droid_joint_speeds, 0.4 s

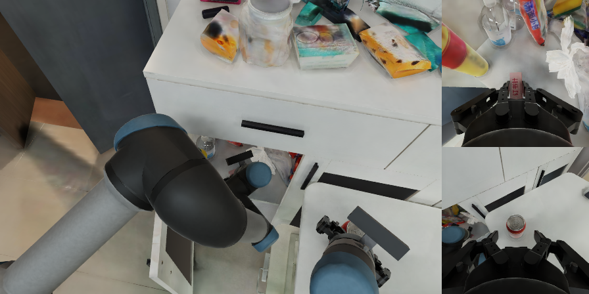R joints -174 -103 149 -166 -114 35, 368 -234 439, 50 -36 -79, -58 -82 1, 85. L joints -221 -25 92 -164 -63 -75, 661 53 59, 38 27 -89, 58 -82 0, 28. Camera 153 3 1044, 54 12 -84, 22 -98 0

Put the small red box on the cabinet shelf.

[0.00, 0.00, 0.00, 0.00, 0.00, 0.00, 0.00, 0.01, 0.12, -0.11, -0.03, 0.00, 0.02, 1.00]
